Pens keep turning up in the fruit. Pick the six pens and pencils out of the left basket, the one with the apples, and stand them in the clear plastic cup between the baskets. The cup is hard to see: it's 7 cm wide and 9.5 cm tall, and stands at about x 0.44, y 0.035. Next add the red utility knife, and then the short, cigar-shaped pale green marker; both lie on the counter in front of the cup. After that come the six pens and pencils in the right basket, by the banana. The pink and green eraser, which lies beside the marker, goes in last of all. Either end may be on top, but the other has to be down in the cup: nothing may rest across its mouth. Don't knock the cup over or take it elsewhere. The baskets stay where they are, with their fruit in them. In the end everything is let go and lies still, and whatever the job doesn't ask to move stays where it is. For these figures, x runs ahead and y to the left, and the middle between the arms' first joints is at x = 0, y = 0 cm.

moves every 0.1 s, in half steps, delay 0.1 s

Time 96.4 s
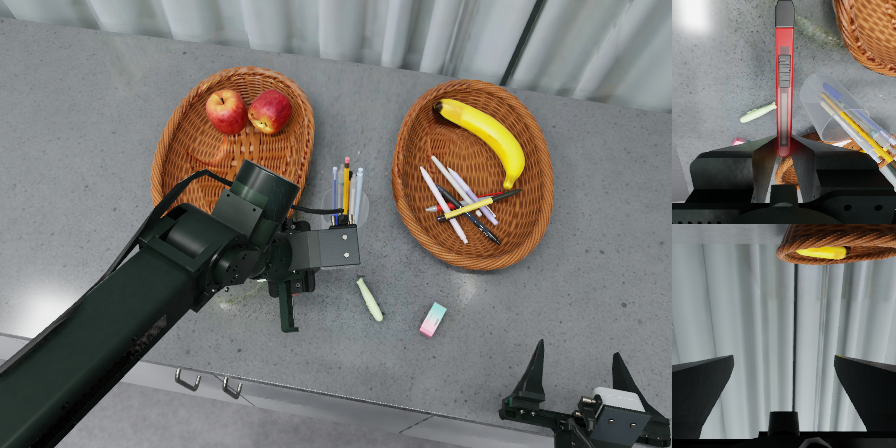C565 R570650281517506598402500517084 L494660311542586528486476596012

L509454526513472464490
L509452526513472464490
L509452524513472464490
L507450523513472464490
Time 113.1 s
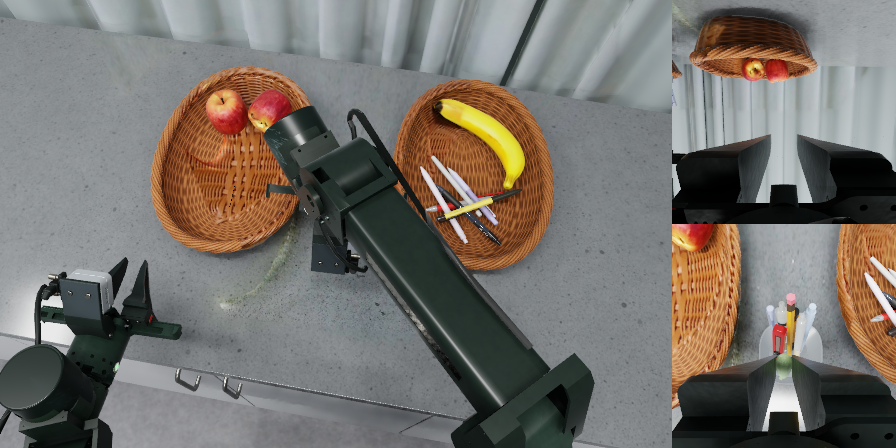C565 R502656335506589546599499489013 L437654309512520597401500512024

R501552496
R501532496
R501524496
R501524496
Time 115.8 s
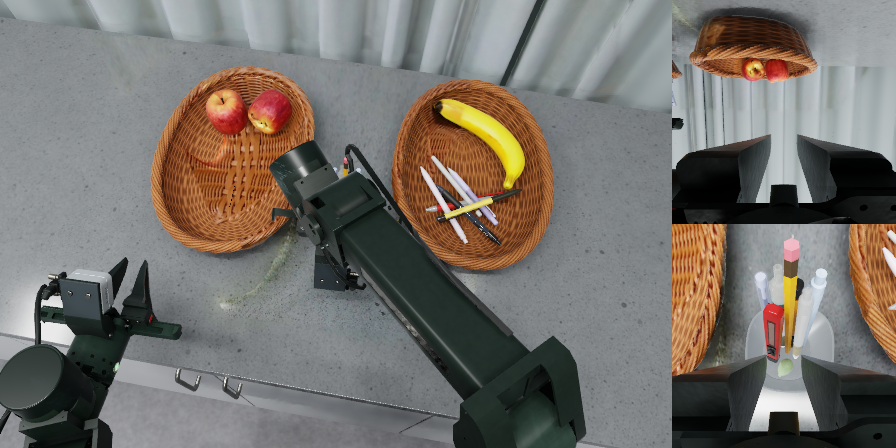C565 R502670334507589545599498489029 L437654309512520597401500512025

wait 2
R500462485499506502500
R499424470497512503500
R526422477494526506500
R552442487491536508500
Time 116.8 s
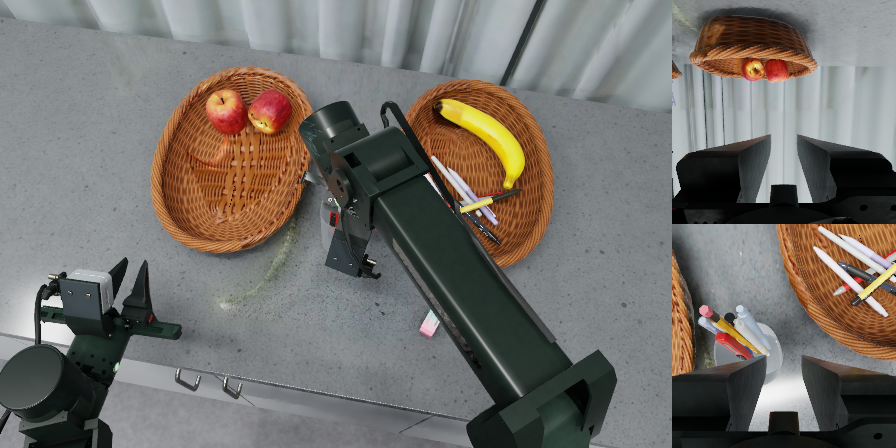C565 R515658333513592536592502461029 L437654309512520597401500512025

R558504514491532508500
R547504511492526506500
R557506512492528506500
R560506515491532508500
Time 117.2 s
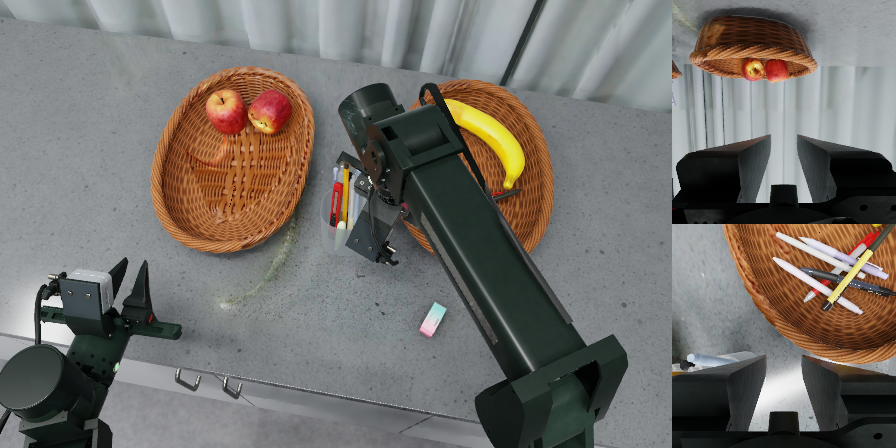C565 R524659335515595529584503446029 L437654309512520597401500512025

R543506509494524506500
R555506511492528504500
R561506513491532508500
R546508508492526506500
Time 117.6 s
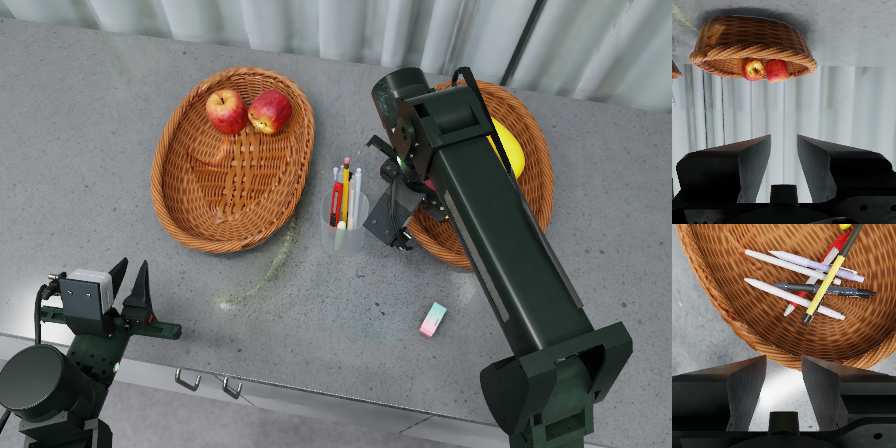C565 R534660339515596522572504431029 L437654309512520597401500512025

R554516509492530506500
R555522511493534508500
R536518507496524507500
R538528506496524505500
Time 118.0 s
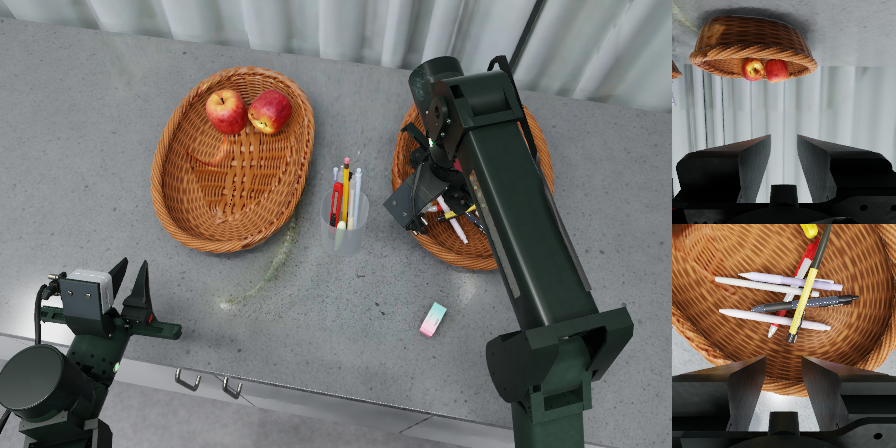C565 R543663341515598515560503420029 L437654309512520597401500512025

R529534507496526507500
R523540507496526507500
R519538506494522505500
R510530503494514505500
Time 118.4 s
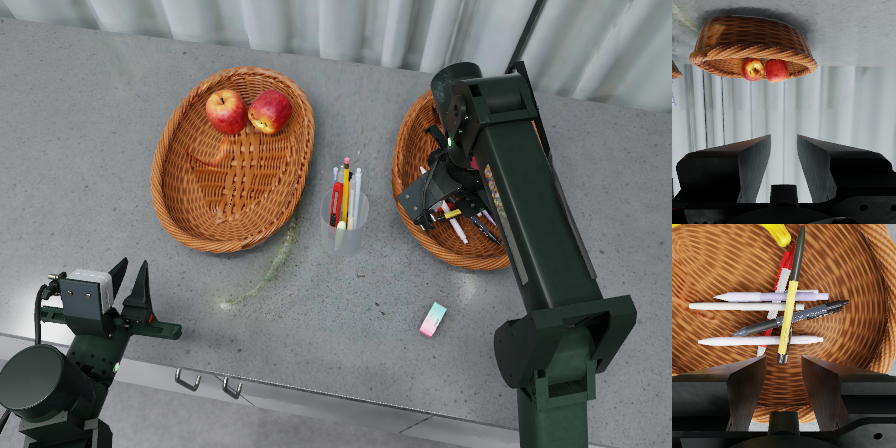C565 R548670342514598510547502412029 L437654309512520597401500512025

R500528500494510505500
R503522499497508503500
R504516501497508501500
R503514503497508501500
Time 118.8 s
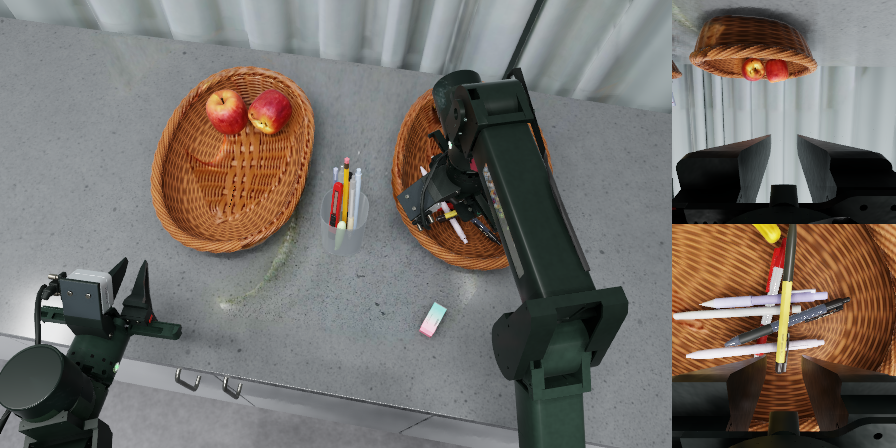C565 R549675342513599506541500409029 L437654309512520597401500512025

R502514501497508501500
R503518497497506503500
R503514499497506503500
R503506503
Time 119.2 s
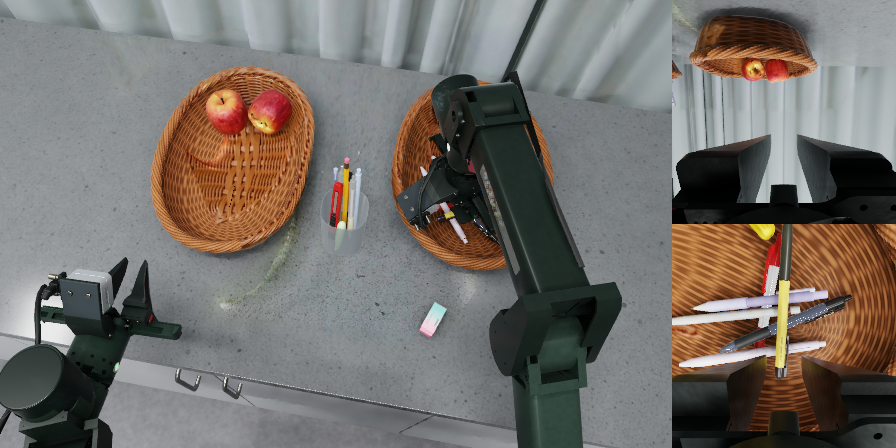C565 R549678342513599504539499408029 L437654309512520597401500512025

hold
hold
hold
hold
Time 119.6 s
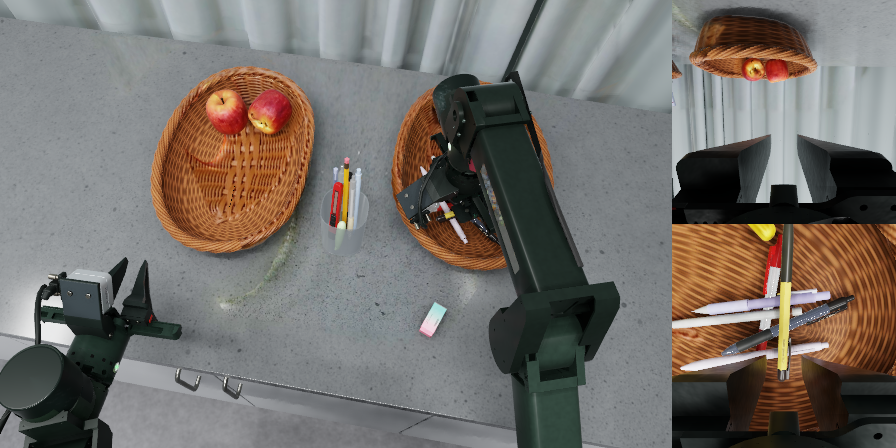C565 R549678342512599504537499407029 L437654309512520597401500512025

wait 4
R501506498
R501512498
R501512503
R500506506
R501506504
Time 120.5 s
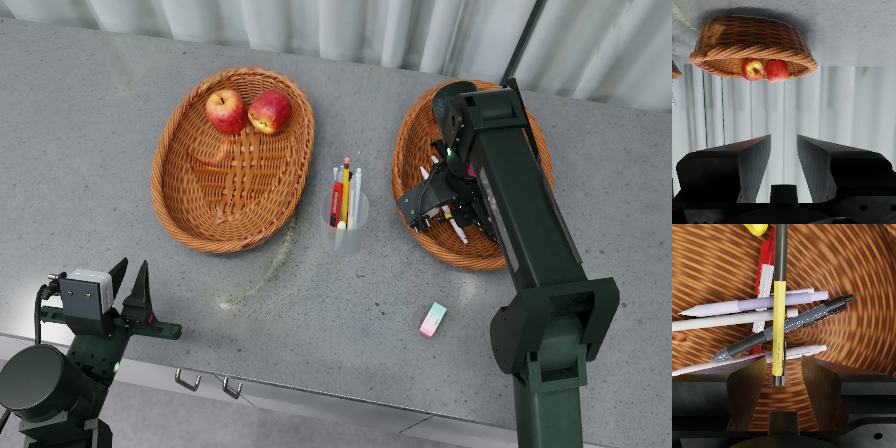C565 R549681341512599502537497407029 L437654309512520597401500512025

R499508504
R499508504
R498508506
R498506506
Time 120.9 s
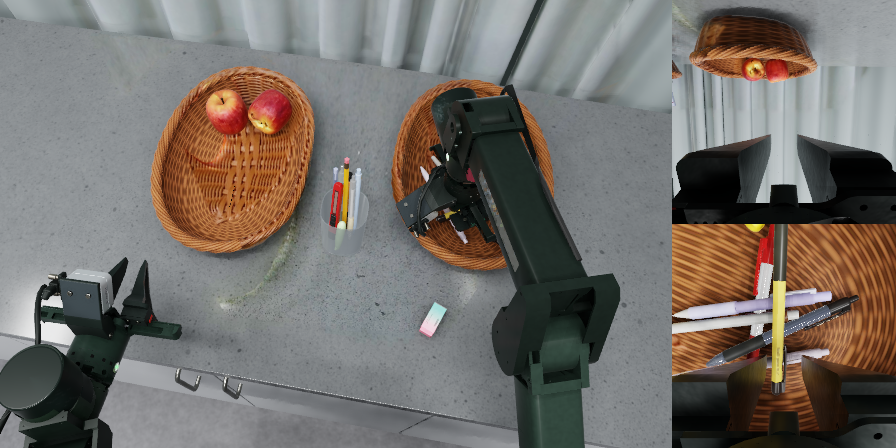C565 R549684341512599502537497407029 L437654309512520597401500512025

R499502504
hold
hold
hold
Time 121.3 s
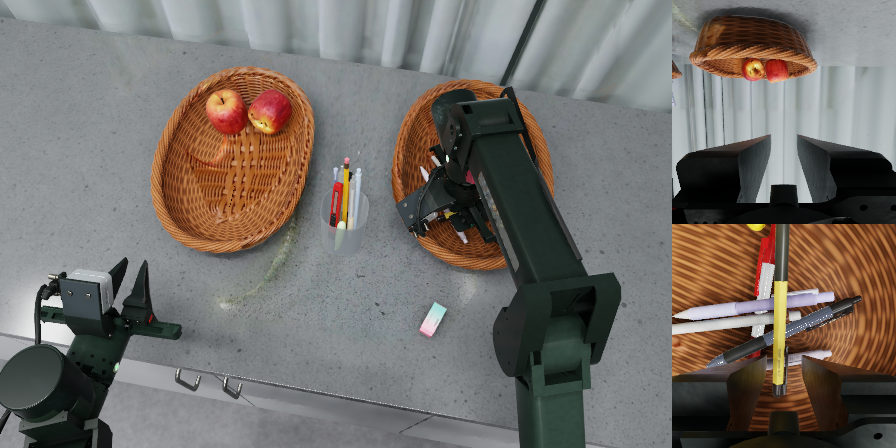C565 R549685341512599503537498407029 L437654309512520597401500512025

R499498502503498499471
R499500502502498501471
R500498500500500500485
R499494502500500500493
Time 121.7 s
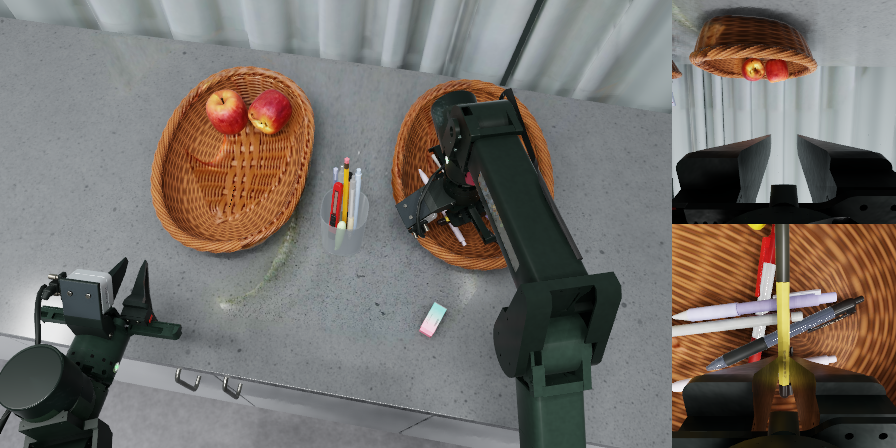C565 R549685342512599503537499407009 L437654309512520597401500512025

R500496500500500500493
R499502497498500499493
R499472497499502502493
R498438499503504503493
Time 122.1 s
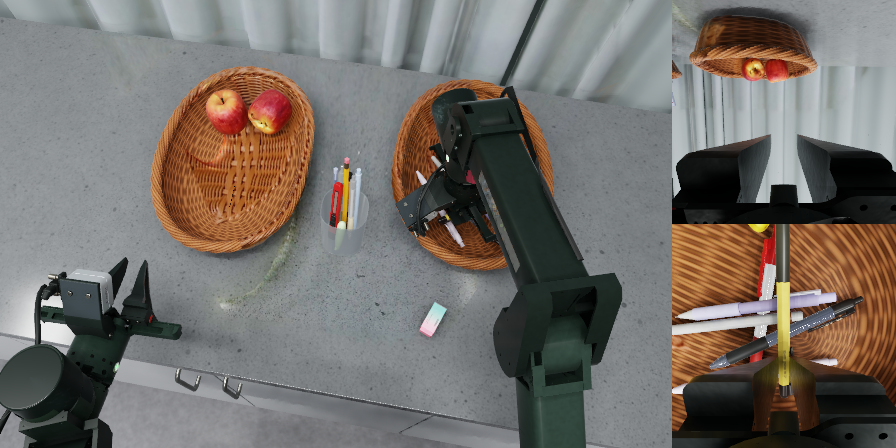C565 R549684342512599504537499407009 L437654309512520597401500512025

R499424496507510511493
R502428494510514516493
R503428499512518521493
R500426500514520521493
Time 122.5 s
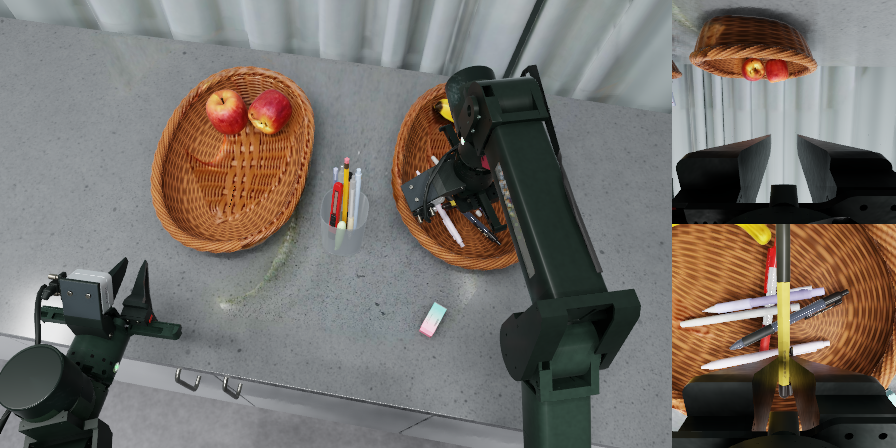C565 R549670342504599509530508405009 L437654309512520597401500512025

R498452499510514516493
R498478499504506508493
R497496501
hold
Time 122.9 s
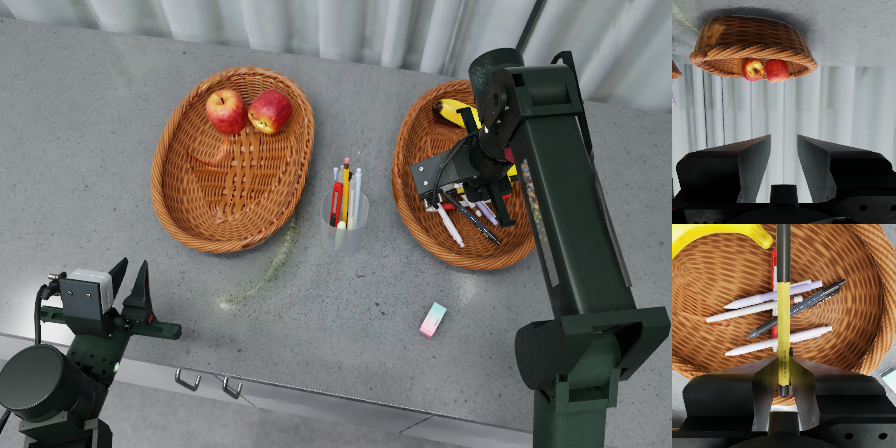C565 R549663342499599513524513404009 L437654309512520597401500512025

hold
hold
R488490498507512513493
R477480493512522523493
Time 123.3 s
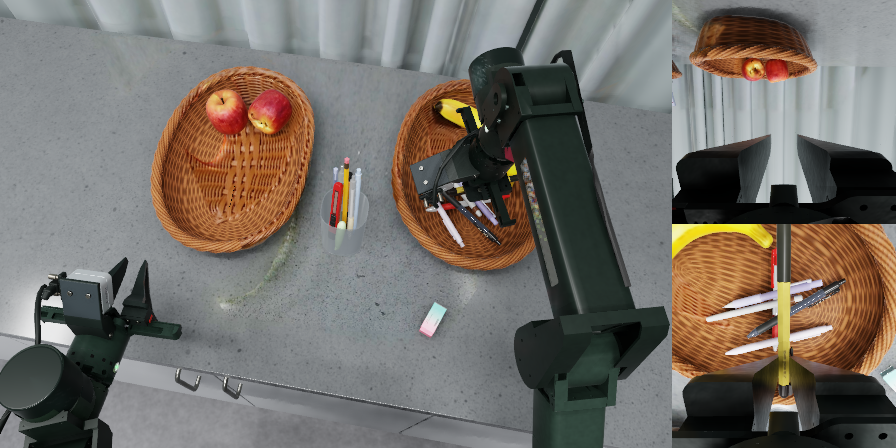C565 R549664341498599512523513403009 L437654309512520597401500512025

R470466497518528531493
R468460502521530532493
R468464501519530533493
R468464501519530533493
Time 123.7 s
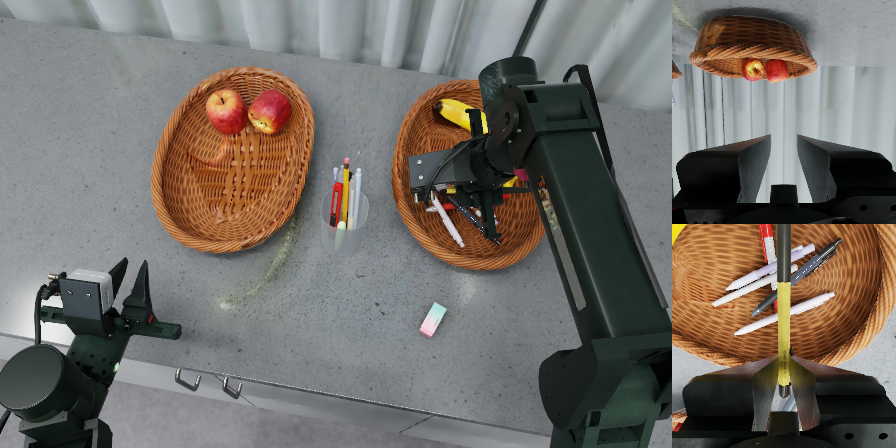C565 R543660339484596521504522403009 L437654309512520597401500512025

R468462501519530533493
R468460501521530532493
R468460502521530532493
R468458502521530534493
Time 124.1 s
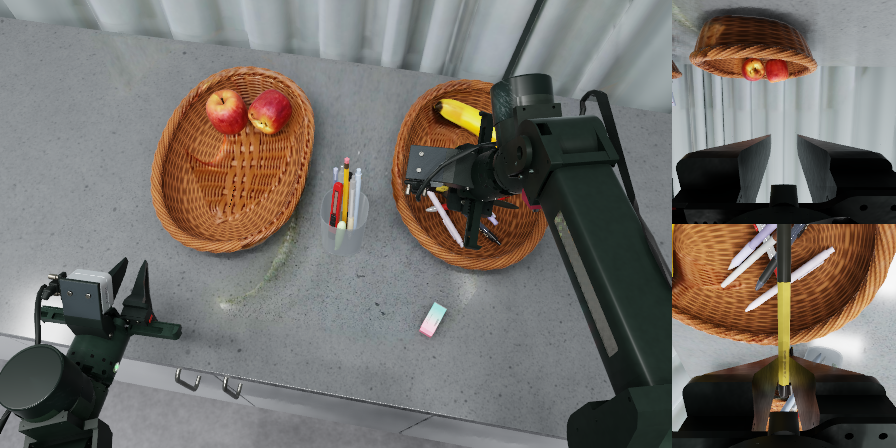C565 R538655336471589535481530407009 L437654309512520597401500512025

R466458502521530534493
R466456502521530534493
R468454502521530534493
R468454502521530534493
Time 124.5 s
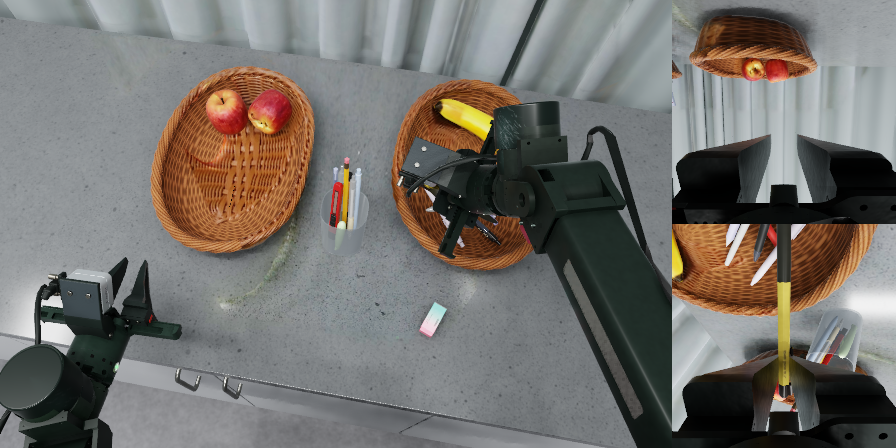C565 R533650334463579549458533415009 L437654309512520597401500512025

R468454502521530534493
R470454503521530534493
R472452504521532534493
R474452502521534534493
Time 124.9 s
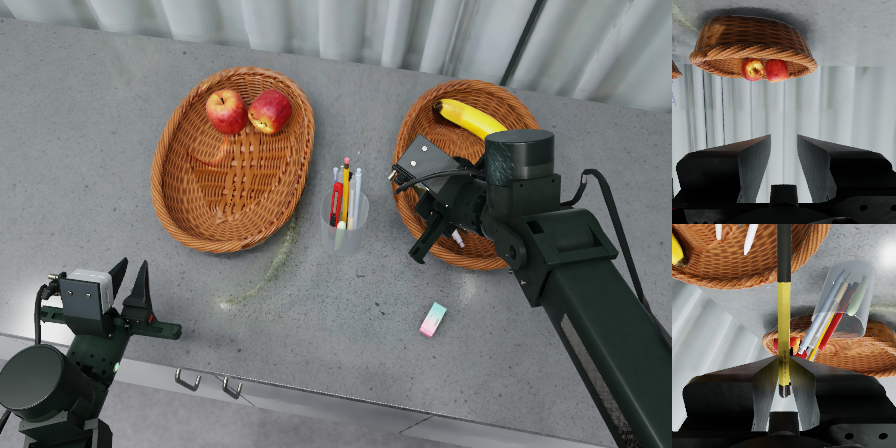C565 R526645333458566562438529427009 L437654309512520597401500512025

R476450503521534532493
R478448504521534532493
R477448505523534532493
R477450505523534534493
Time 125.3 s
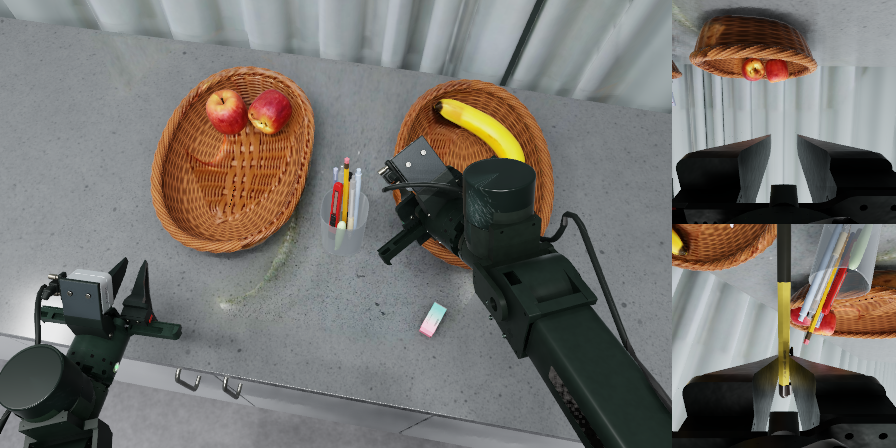C565 R520640331460552575421521443009 L437654309512520597401500512025

R477450507523534534493
R477448507523534534493
R477450514523534534493
R478452518522536536493
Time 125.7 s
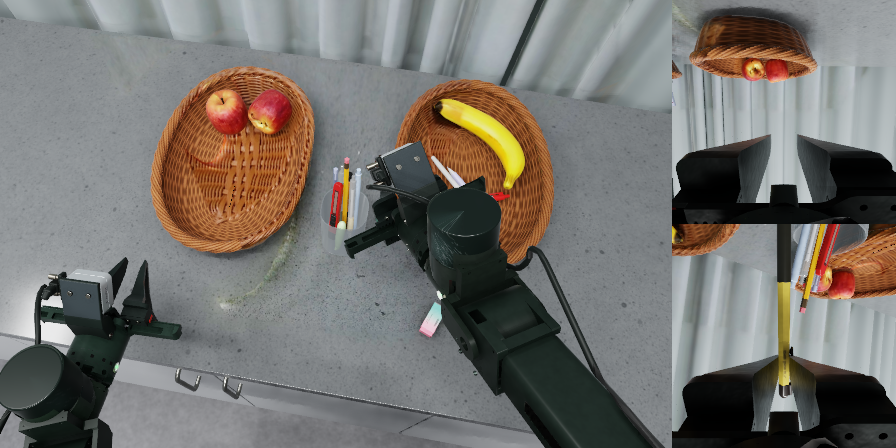C565 R514635331466537587409510460009 L437654309512520597401500512025

R472472535518530529493
R467490551516524524493
R480520542510516514493
R494538525510510507493
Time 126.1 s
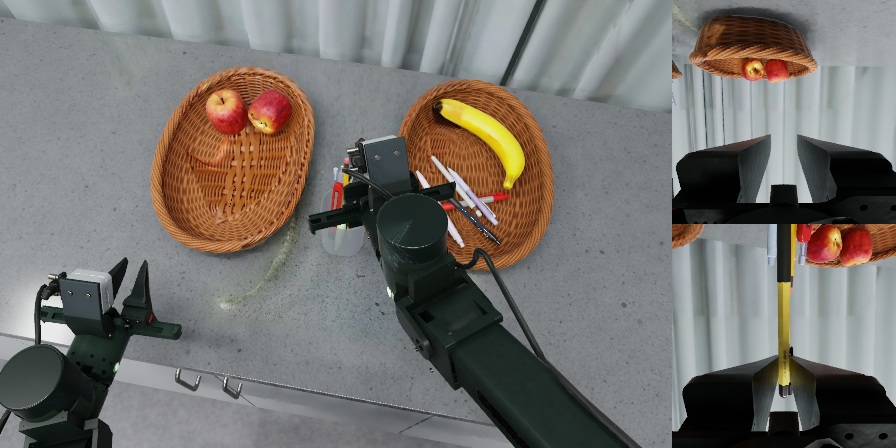C565 R507636337474526593404498474009 L437654309512520597401500512025

R507548513507506504493
R508552507508504502493
R509544505508504502493
R508536507508504502493
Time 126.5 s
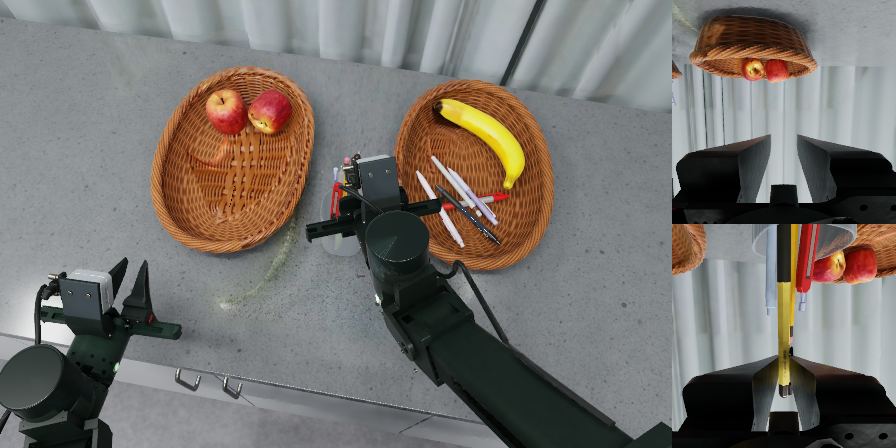C565 R507649338476526594403497476009 L437654309512520597401500512025

R506524506507504504493
R506506506508504502493
R506502506508504502493
R507502504508504502493
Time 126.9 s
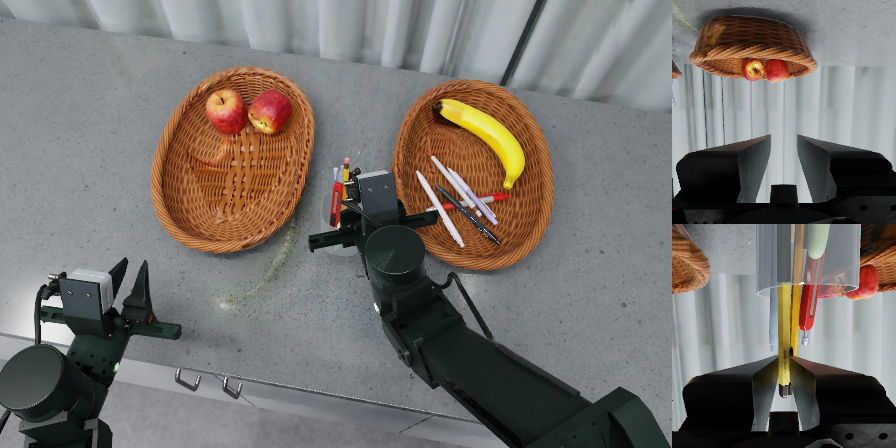C565 R507656339476525594403497476009 L437654309512520597401500512025

R507508504506504502493
R507504504506504502493
R507502504506504502493
R507502504506504502493
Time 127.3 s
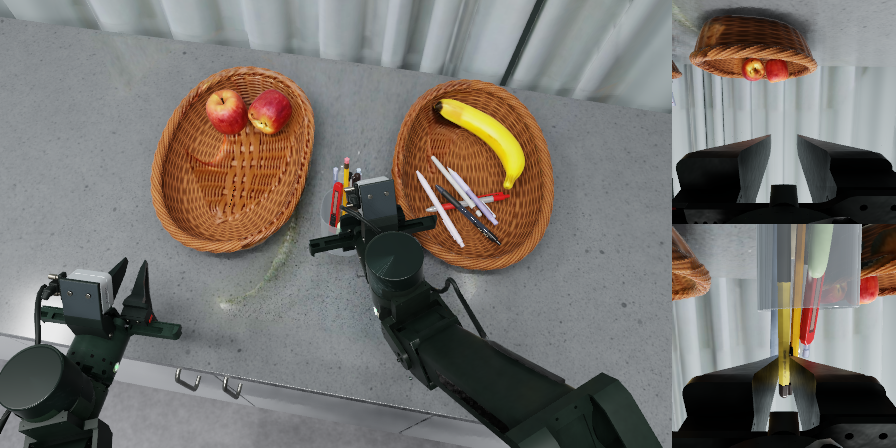C565 R507659338476524594403497476009 L437654309512520597401500512025

R507502504506502502493
R507500504506502502493
R505494506506504502493
R503490505506504502493
